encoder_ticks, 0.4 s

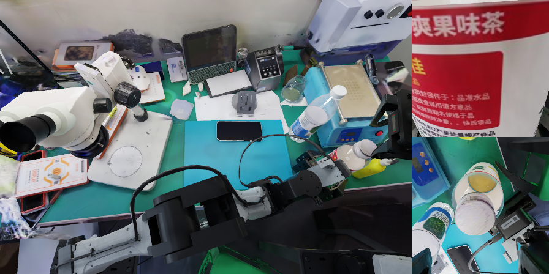R joints -1 87 92 -92 -1 104, 256 -310 226, 4 2 -100, -97 26 -3, 70. L joints -71 150 93 48 -8 -2, 247 -314 47, 46 -87 -15, -88 -47 1, 86. Camera 78 31 596, 42 2 -91, 4 -100 -1
2034,3043,3093,996,2034,3230,70,1243,3756,3107,2594,1953,2030,86

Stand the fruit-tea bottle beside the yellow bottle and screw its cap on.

2028,3041,3097,998,2051,3229,71,1229,3656,2940,2686,1920,2044,86
